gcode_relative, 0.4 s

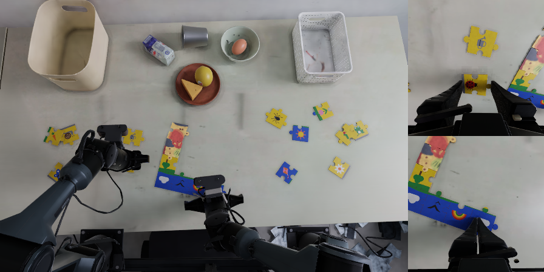R 156 -20 16, 39 6 -92, 10 -99 -2, 0. L 247 237 39, 1 0 -100, 2 -100 0, 63. Camera 156 7 834, 21 -1 -98, -1 -100 0

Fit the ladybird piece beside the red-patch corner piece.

T2 G91 G1 X16.0 Y-32.5 Z2.2 A-0.2 B-0.2 C-16.6 S61.1
